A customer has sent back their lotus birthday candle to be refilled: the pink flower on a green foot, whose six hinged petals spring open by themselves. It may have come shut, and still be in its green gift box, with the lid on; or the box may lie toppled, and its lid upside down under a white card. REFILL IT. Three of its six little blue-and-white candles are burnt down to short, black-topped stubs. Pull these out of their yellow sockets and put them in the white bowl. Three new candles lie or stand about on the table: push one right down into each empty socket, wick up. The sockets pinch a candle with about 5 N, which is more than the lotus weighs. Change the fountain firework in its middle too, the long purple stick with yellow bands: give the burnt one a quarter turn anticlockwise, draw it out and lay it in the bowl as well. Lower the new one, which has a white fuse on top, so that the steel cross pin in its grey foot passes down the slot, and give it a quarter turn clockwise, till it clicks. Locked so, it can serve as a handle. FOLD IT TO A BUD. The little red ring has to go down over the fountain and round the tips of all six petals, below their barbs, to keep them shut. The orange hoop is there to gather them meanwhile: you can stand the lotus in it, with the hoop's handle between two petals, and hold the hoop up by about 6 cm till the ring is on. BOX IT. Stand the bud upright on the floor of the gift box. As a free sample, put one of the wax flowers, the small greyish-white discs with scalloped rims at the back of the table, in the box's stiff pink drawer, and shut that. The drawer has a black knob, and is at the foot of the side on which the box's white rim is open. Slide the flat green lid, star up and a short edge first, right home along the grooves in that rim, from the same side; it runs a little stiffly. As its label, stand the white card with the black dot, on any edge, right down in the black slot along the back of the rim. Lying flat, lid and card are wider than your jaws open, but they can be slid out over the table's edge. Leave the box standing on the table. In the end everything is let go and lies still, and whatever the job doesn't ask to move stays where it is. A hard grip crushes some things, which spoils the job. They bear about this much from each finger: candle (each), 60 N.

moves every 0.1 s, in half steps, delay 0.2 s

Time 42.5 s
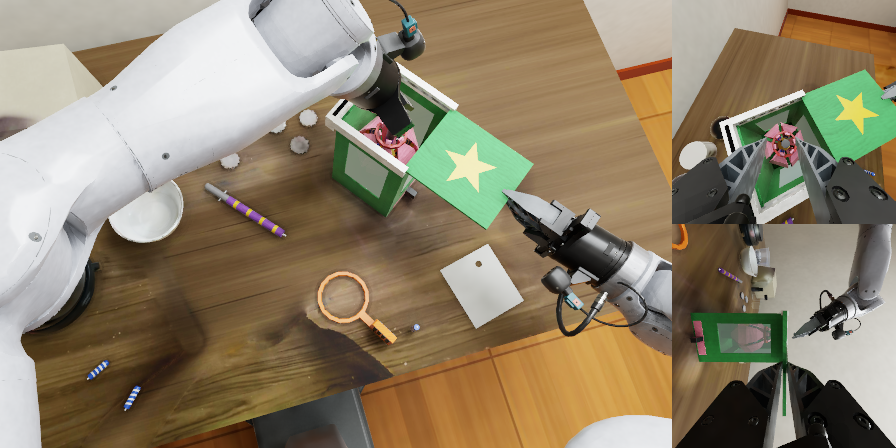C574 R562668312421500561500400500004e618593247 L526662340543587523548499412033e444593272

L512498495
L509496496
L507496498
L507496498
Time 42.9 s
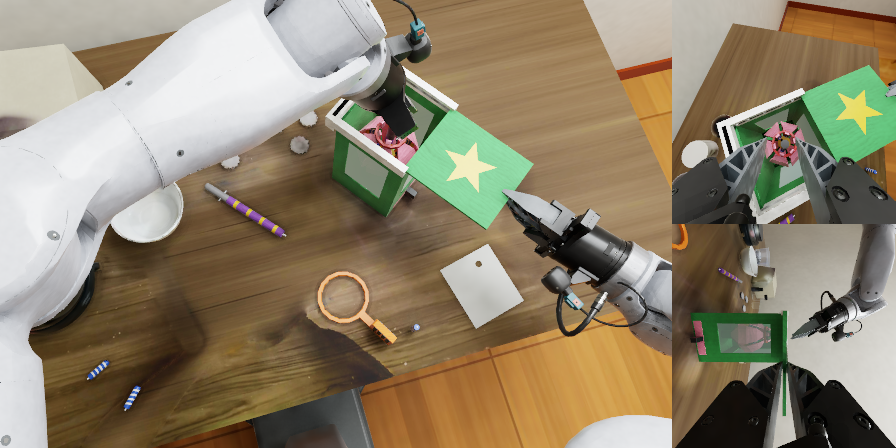C574 R562668312421500561500400500004e618593247 L527663340541589522547500412033e446591273

L504496499
L504498499
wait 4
L502518499
L502534499
L501540498
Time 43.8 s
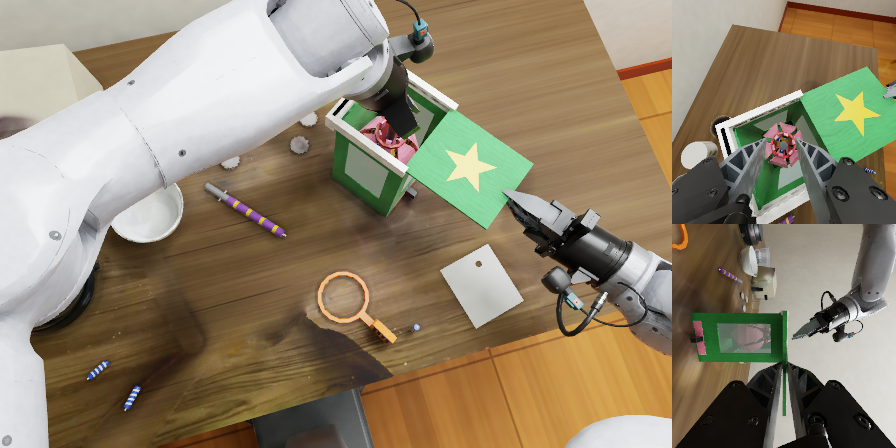C574 R562668312421500561500400500004e618593247 L528663340541588522547500412033e447591273

L501534498
L500528500500502500488e510498501
L500522500500502500488e510492501
L495516503499500502494
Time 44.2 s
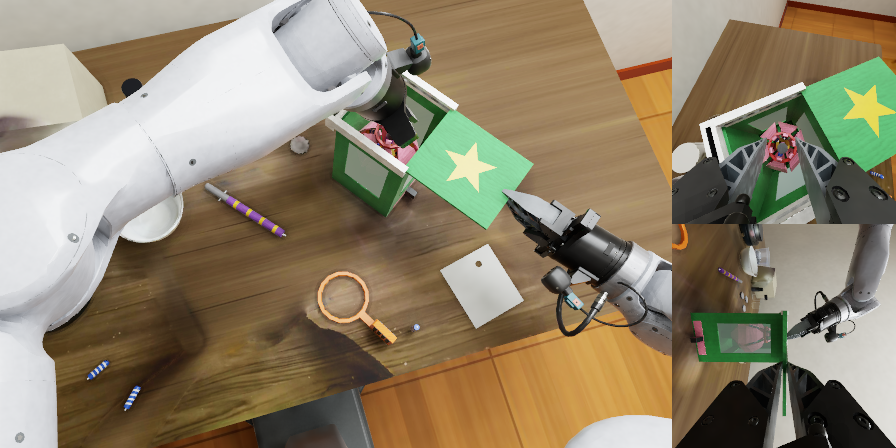C574 R562668312421500561500400500004e618593247 L529670340542588522547500412031e448594273

L498514501
L499514498
L501514498
L500514500
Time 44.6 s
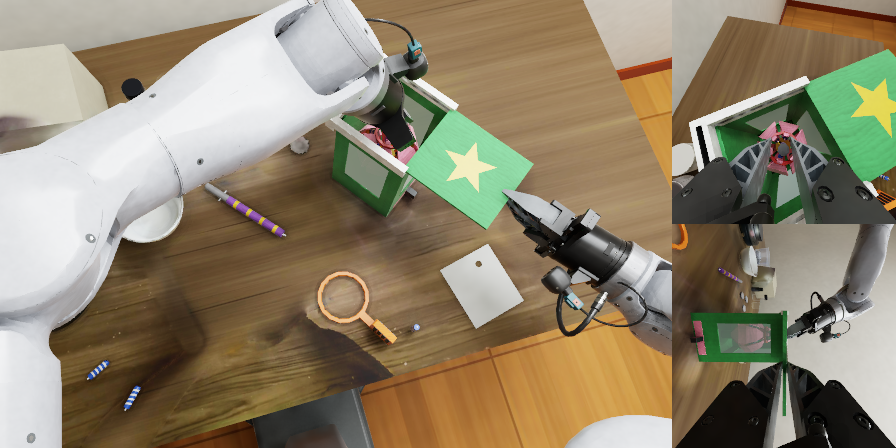C574 R562668312421500561500400500004e618593247 L528672340542588522547499412022e449594273

L499512498
L499508498500500500478
L498504499500500500478e504492501
L498504499500500500488e504490501
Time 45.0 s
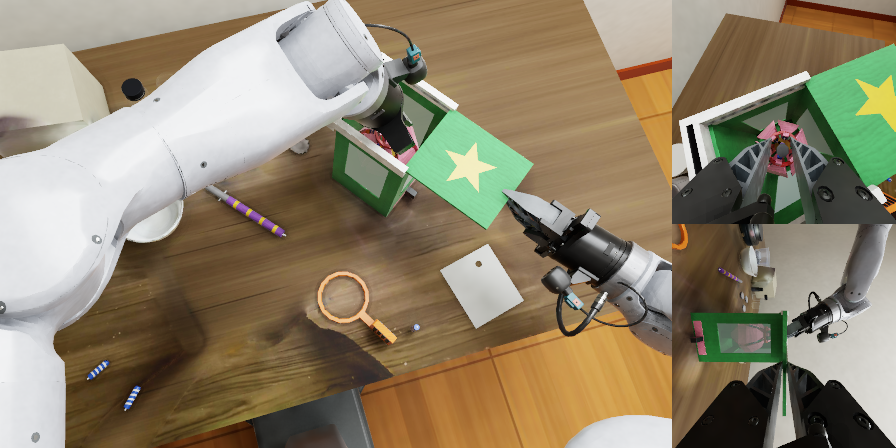C574 R562668312421500561500400500004e618593247 L528674340542588522547499412017e450595273

L498504499501502502488
L499504498501502502488
L498504499
L496504499
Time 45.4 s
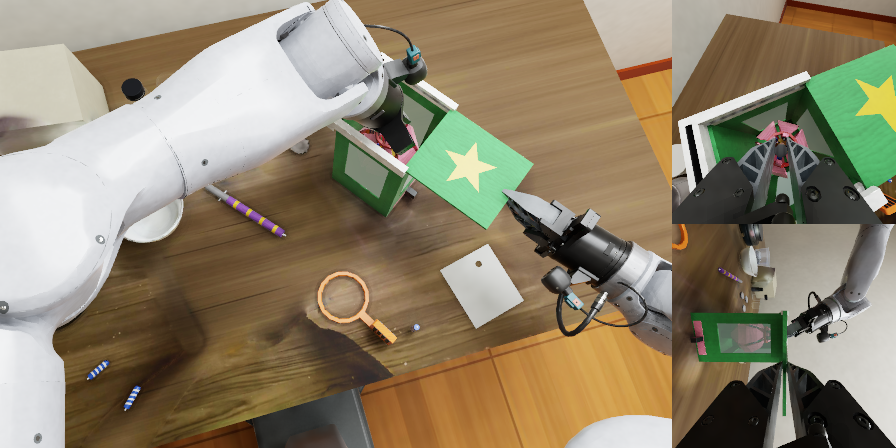C574 R562668312421500561500400500004e618593247 L529674340542588522547499412012e450593273

L496504499
L496504499
L496504499
L496504499
L498504499
L498504499
L498484501
L498466501
L499440502
L503424505
L505428505
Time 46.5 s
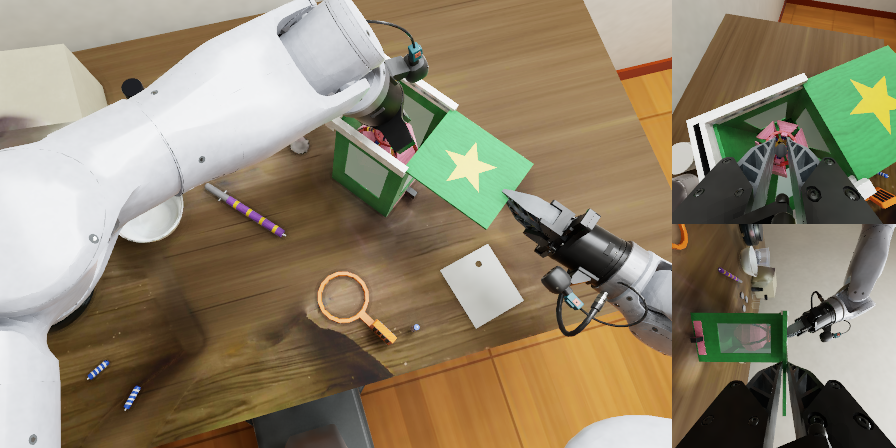C574 R562668312421500561500400500004e618593247 L528671339541589521546500411013e450591273

L503428505
L503424503
L503420505e504442493
L503420503e507438490
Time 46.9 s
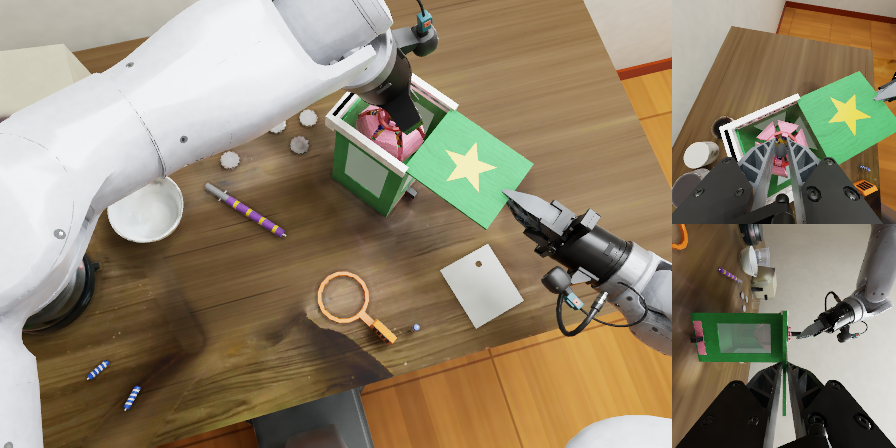C574 R562668312421500561500400500004e618593247 L528658340541589521546500411013e448583272

L498420506
L501422502
L505420504
L505418504
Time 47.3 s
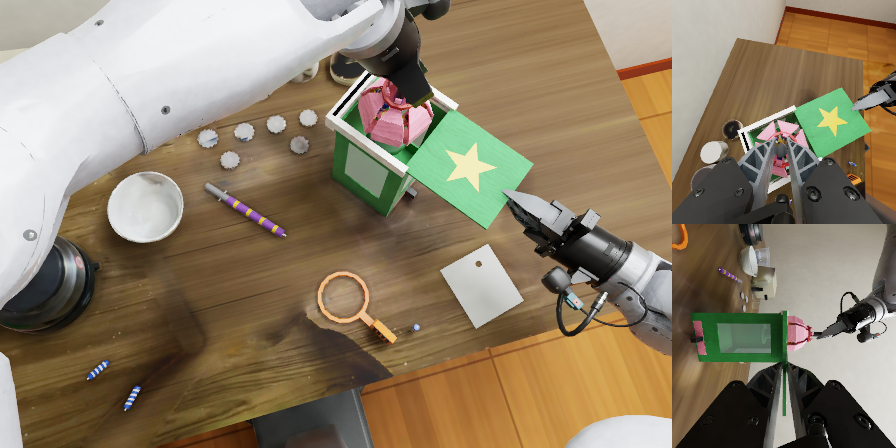C574 R562668312421500561500400500004e618593247 L528643340541589521546500411013e449573271

L505418504e520444481
L497422495502504499490e513438477
L484424491504506501490
L481428486502506501490
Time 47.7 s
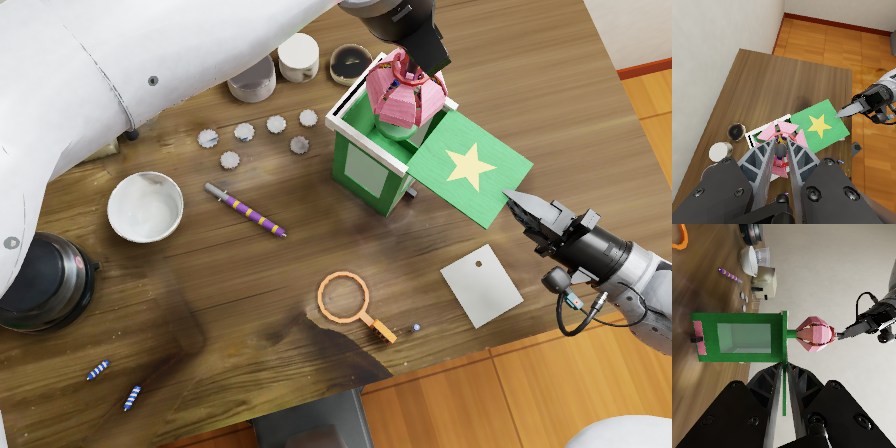C574 R562668312421500561500400500004e618593247 L528628339542588520546498411013e450564268

R491500508 L468458472502514501490
R481498515 L456486456502520499490
R474498518 L448498448500520500490e447462468
R482498513 L465494463500514500490e472466473
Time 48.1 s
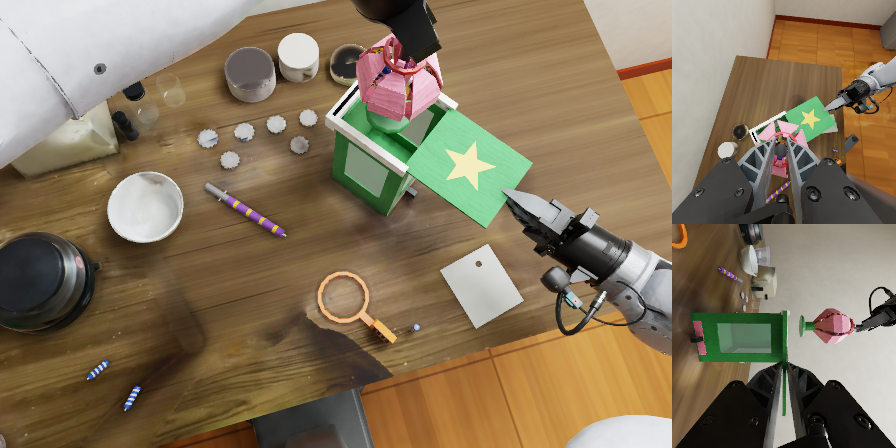C574 R561668312421501561499400500004e618593247 L523618334543588517538500407013e447556263

R482498513 L464502467500514500490
R477498516 L459510455501520498490
R474498518 L454514451500520500490
R480498511 L468506466500514500490
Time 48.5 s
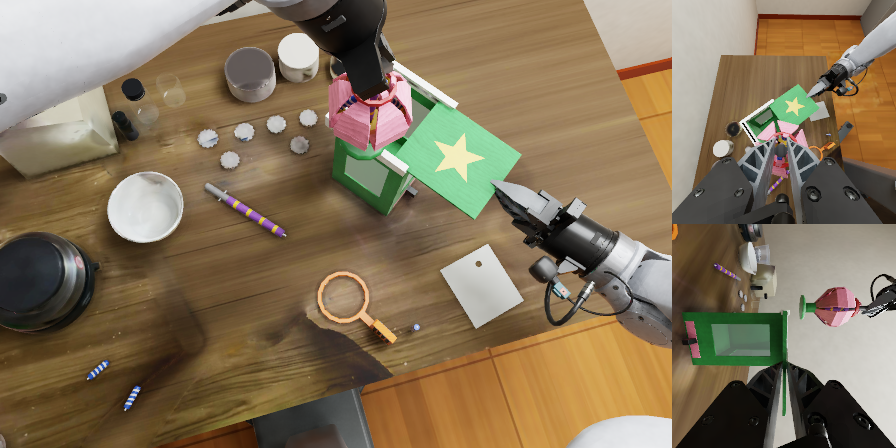C574 R557668315421501561499400500004e617594248 L515619325545588511525500403013e438551259

R483498510 L475508472501510498490
R485498510 L477508473501510498490
R485498510 L477508477500510500490
R488498507 L485506481500508500490
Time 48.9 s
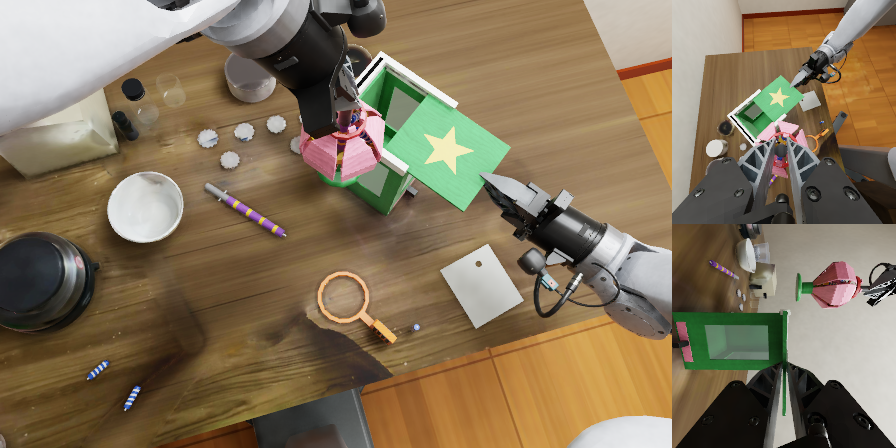C574 R554668318421501561499400500004e617595250 L508623317546588507515500401013e430550255

R488498505 L487504486501506498490
R490498505 L489502488501506498490
R490498505 L490500491
R493498504 L494500492500504500490
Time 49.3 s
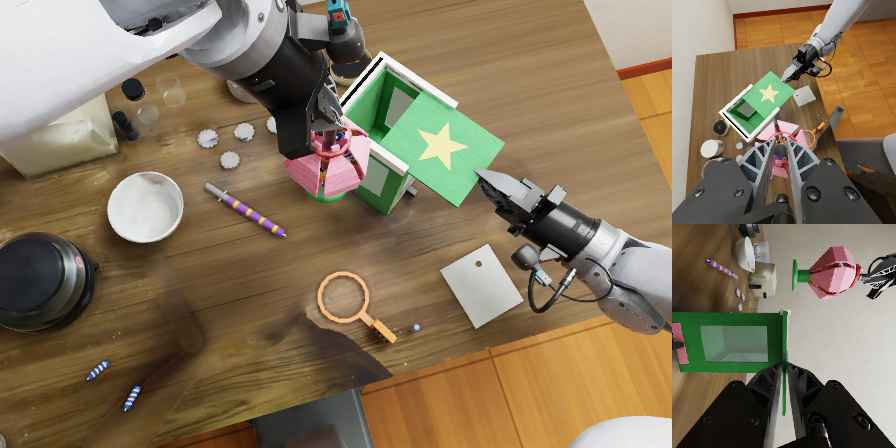C574 R553668319421501561499400500004e617595251 L505625314547588504509499400013e427550253

R493498502 L496498493
R493498502 L496498493501504498490
R493498504 L493498494
R493498504 L493500494
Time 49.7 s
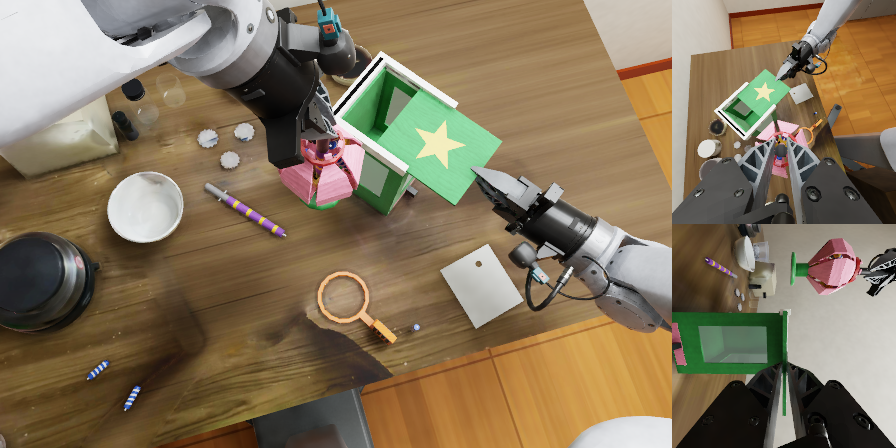C574 R552668320421501561499400500004e617595251 L503626312547588502506499400013e425550253

R495498503
R496498501 L501496502
R496498501 L501494502
L501494502
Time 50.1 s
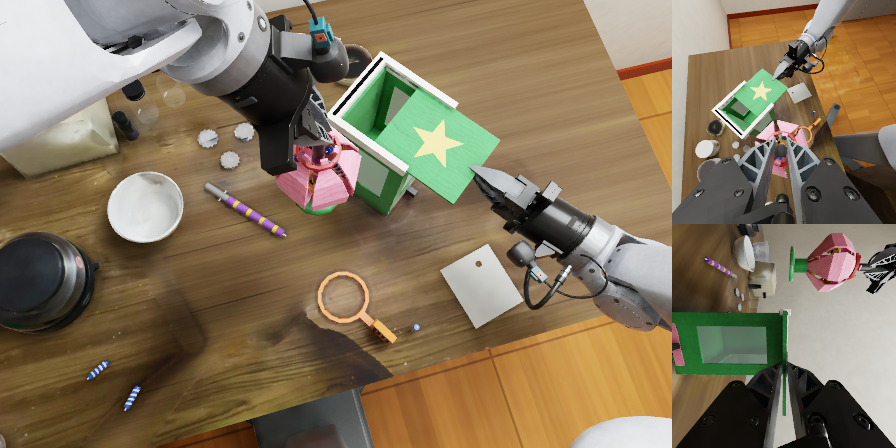C574 R551668320421501561499400500004e616596251 L502626311547588502506499400013e424550252

L501494502
L501494502
L501494502
L501494502
L501494502
L502496501
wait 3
R500500500499500502517 L485516481500510500490
R500500500499500502517 L469534464500518500490
R502502501500500500512 L467536463498514501490
